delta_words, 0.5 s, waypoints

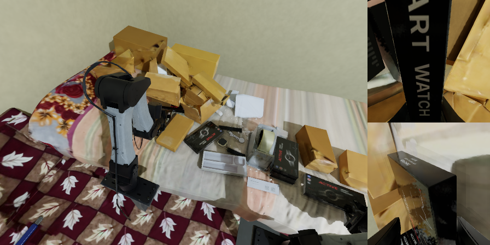R 630 680 156, 32 58 75, -33 81 -49, 52. L -102 659 595, 16 53 83, 8 -85 53, 20. Camera 755, 1 77 64, 100 -1 0

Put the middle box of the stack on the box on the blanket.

R left 38 up 36 near 31 tipaway 1 cw 3 L right 20 up 53 near 38 tipaway 3 cw 6 tipright 4 close 20
